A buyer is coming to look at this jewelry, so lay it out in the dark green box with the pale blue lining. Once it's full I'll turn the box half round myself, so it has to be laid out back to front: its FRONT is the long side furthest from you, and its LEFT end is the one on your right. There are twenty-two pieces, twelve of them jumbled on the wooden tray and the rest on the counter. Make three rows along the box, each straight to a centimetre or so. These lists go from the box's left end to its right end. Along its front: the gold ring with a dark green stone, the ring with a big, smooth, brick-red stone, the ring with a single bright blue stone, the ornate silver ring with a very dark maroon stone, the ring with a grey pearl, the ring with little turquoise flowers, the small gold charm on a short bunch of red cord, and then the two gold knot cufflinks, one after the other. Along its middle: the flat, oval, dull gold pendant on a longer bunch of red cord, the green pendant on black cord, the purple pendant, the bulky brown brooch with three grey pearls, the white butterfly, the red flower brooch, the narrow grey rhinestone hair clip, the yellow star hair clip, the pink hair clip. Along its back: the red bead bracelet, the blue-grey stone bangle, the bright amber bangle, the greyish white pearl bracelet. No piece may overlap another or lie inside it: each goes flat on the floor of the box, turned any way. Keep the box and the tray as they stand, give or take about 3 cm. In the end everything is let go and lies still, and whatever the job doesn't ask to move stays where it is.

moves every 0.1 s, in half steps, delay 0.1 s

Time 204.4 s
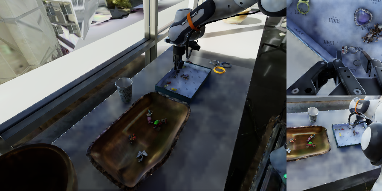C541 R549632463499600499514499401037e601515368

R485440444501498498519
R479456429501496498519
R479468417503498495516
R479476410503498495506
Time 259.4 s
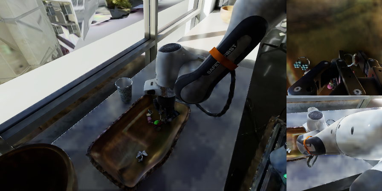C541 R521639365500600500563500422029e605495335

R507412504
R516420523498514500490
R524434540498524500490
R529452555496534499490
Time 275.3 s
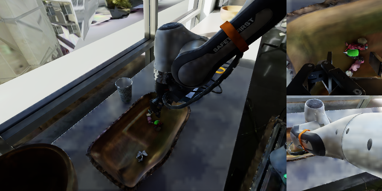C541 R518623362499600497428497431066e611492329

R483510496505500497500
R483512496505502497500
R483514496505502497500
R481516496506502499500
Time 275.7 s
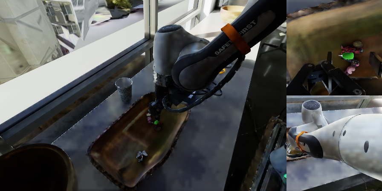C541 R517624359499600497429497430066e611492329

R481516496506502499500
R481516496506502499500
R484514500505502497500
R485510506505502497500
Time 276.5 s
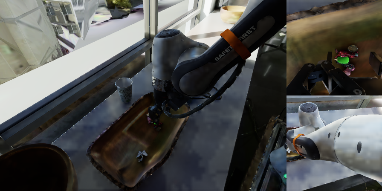C541 R516626356499600498429498429066e609492329

R486506511
R487504507
R487500505
R490500502
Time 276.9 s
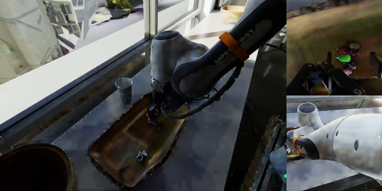C541 R515627357500600499429499430066e608493329

R496498501
hold
R504498499
R504498499
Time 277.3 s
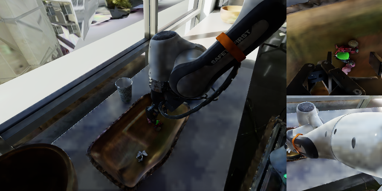C541 R514627357499600500429499430066e607493329

R504498499
R504498499
R504498499
R504498499
R504498499
R504498499
R504518499
R504536499
R502538500
R500546500
R494546501
R492544502
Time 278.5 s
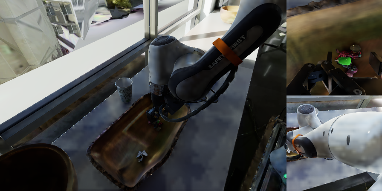C541 R515632357502600499429500430066e604494330

R490540502
R492528502
R492524502
R493522504
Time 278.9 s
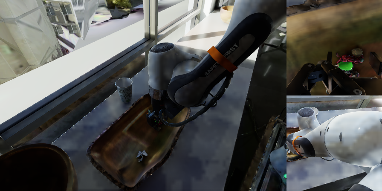C541 R515636356502600499429501430066e602496331

R493522504
R493522504
R493522504
R495518503
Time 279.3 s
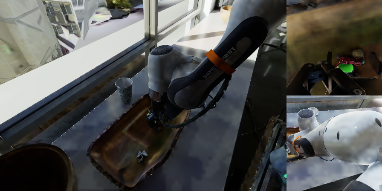C541 R515638356502600499429500430066e601496331

R497516503
R497512503
R497510503
R497508503
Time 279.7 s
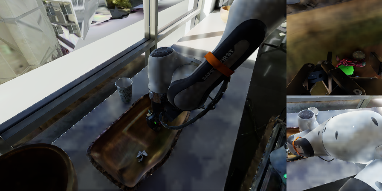C541 R515639356502600499429500430066e600497332

R497508503
R499508502
R500506502
R502504501
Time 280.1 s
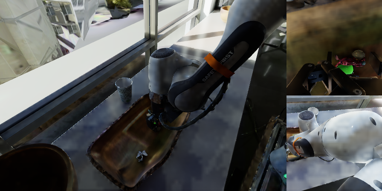C541 R514640357500600499429500430066e599497332

hold
hold
hold
hold
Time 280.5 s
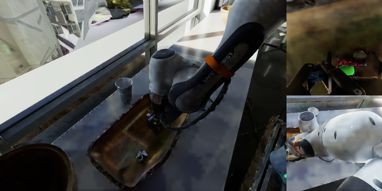C541 R515640357500600500429499430066e599497332

R500498500500500500460
R500498500500500500460
R500498500500500500460
R500498500500500500460
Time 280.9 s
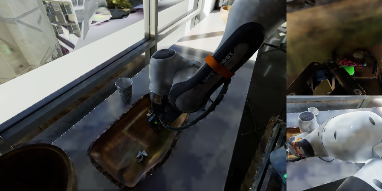C541 R514640357500600500429499430046e599497332

R500498500500500498460
R500498500500500498460
R500498500500500498460
hold
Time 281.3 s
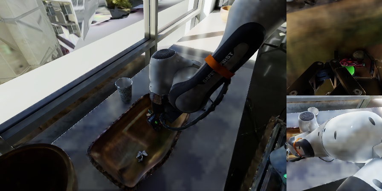C541 R515640357500600500429500430046e599497332

hold
hold
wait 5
R500474500
R502450500
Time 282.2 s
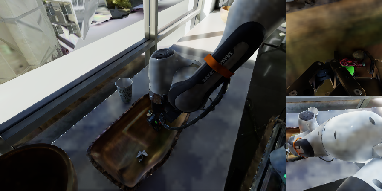C541 R515640357501600499429500430046e600497332

R505430505
R508418508500502502490
R521430528500510502490
R531448544500516502490
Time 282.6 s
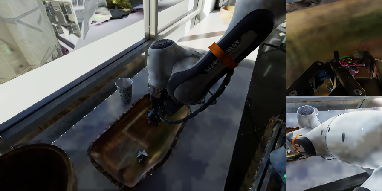C541 R514632358501600500428500431046e604495331

R540468558500522502490
R546482565500524500490
R550490566498526500490
R552492566498526500490
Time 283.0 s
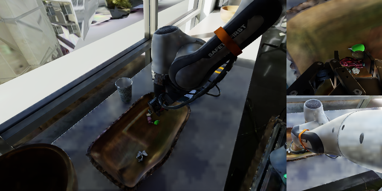C541 R518626367501600500421501439046e609493331

R552494564499526502490
R549494563499526502490
R552494564499528502490
R553494568499530502490
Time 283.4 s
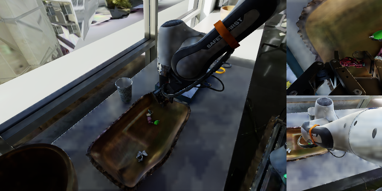C541 R524625379501600501414502450046e611492333

R556494573497532503490
R546494555497526503490
R544494556497526503490
R540494558497528503490
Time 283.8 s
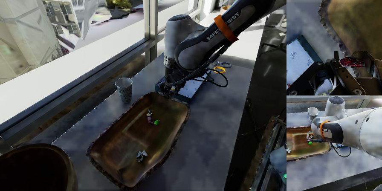C541 R532624392502600501407502464045e613492335

R542496568497530505490
R533496556497524505490
R532496560497526505490
R531498563495528505490
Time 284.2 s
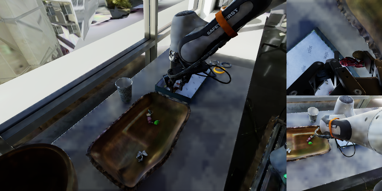C541 R539623402502600502403502476045e614492337

R533500572495532505490
R527504562495526503490
R527508566497526503490
R526510570497528503490
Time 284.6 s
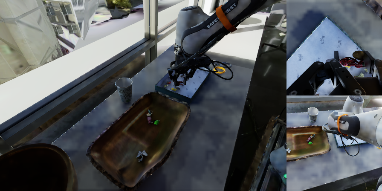C541 R545622411501600502401501488045e615493338

R530512577495532503490
R524512566495526503490
R524514570495526503490
R525514574497528503490
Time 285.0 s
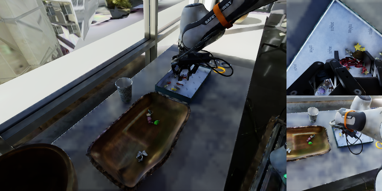C541 R550622421502600501400502501045e614494342

R529514582497532503490
R522514569497526505490
R522516571497528505490
R525516574497528505490
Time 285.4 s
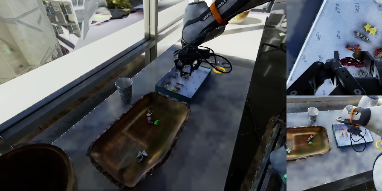C541 R557622433502600502401501516045e612496346

R530518583497532503490
R522516571495526503490
R523518575495526505490
R524520579497528505490
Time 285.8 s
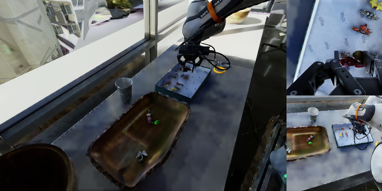C541 R562622442502600501404502528045e610498350

R528522586497532505490
R523522573497526505490
R523524575497526505490
R524524579497528505490
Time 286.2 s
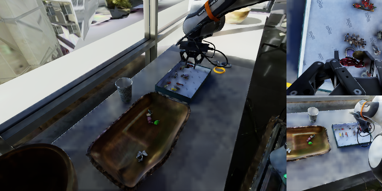C541 R567623452502600501409501541045e608501355

R528526586497530505490
R524524577497526505490
R521526571497524505490
R514528560497522505490
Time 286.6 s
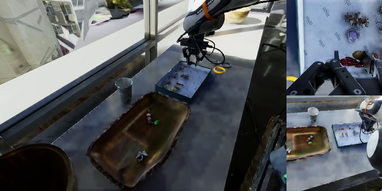C541 R573624463502600501415501552045e606506360

R511528555497520505490
R503524540497514505490
R502524536497512507490
R501524531497510507490
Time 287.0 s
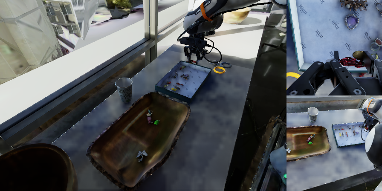C541 R576626470503600501419502559045e604510364

R503524530497510507490
R504524528497510507490
R504524528497510507490
R504524526497510507490
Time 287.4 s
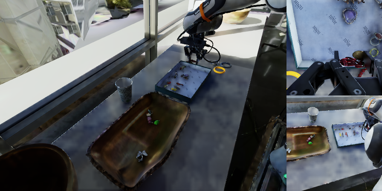C541 R577627472503600501422502562045e604512366

R504524526497510507490
R501522522497508507490
R498518517497506507490
R495516513497504507490
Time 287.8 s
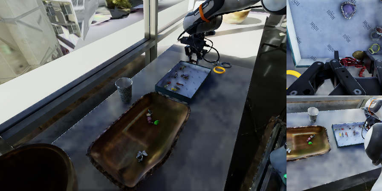C541 R578628475503600501423502564045e603513368

R494516510497504507490
R496516507497504507490
R496516507497504507490
R497514507499502506490
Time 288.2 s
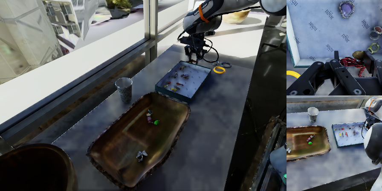C541 R578629475502600500424501566045e603514369

R497510507
R497506503
R495502503
R494498501
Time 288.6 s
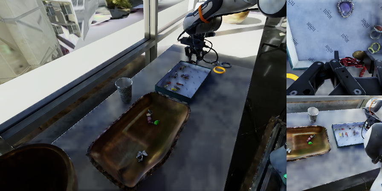C541 R578630476501600499425501566045e603515370

hold
hold
hold
hold
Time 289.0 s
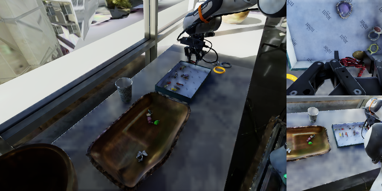C541 R577630476500600499424500565045e603515370

hold
hold
hold
hold
R501500496
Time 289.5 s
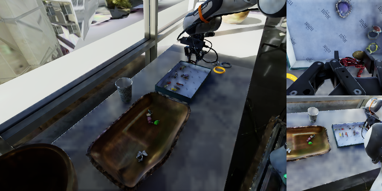C541 R577630476500600500424500565045e603515370

R503500495
R501520496
R501536496
R501536498
R502542500500502498490
R500540502
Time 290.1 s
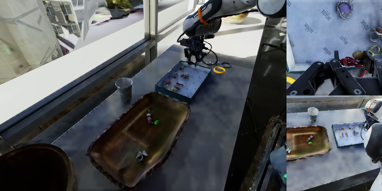C541 R577633476500600500424500566045e603516370

R500538502
R499534504
R501530504
R501528504
